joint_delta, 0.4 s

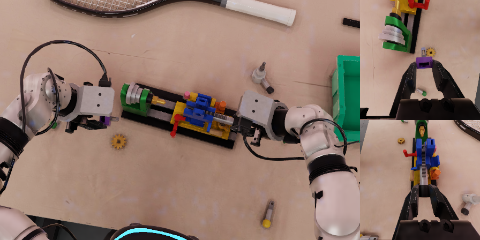R joints -81 -52 91 37 60 -3 59, 343 -77 75, 5 71 -70, 100 -7 0, 20. L joints -67 77 -66 9 -34 16 -66, 291 183 84, 7 -49 -87, -99 -13 -1, 28. Camera 81 -19 936, 27 6 -96, 22 -98 0

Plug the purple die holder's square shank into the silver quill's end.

R500500500500500500500480 L416414501475513587478472
